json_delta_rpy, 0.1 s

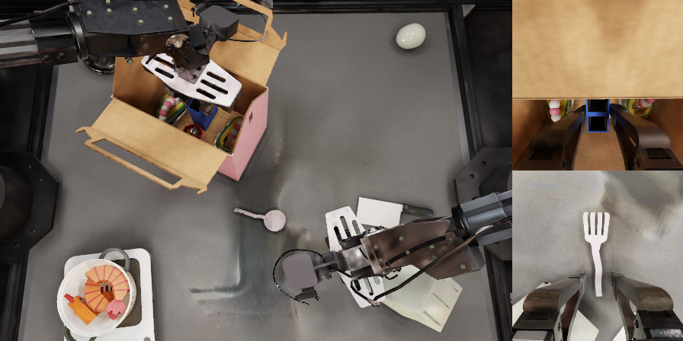R -94 -154 14, 0 1 -100, 95 32 0, 25. L 156 96 104, 0 1 -100, -47 -88 0, 24. Camera -107 -8 698, 24 1 -97, -1 -100 -1

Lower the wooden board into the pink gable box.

{"right": {"position": {"x": 0.3, "y": -0.8, "z": -0.3}, "grip": 0.47}, "left": {"position": {"x": 0.5, "y": -0.6, "z": 1.3}, "rotation": {"roll": -0.2, "pitch": -0.1, "yaw": -0.1}, "grip": 0.00}}
